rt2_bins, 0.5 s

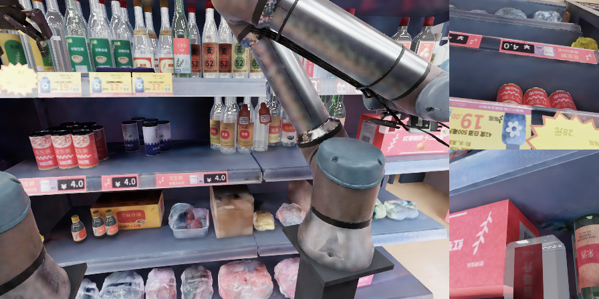R 232 -673 -106, 77 -48 -43, 53 85 0, 50. L 372 367 66, 45 2 -89, -2 100 2, 88. Camera -330 35 30, 91 -24 -33, -25 -97 0

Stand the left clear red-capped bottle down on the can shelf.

0 193 150 82 129 127 168 225 128 128 128 128 128 128 0
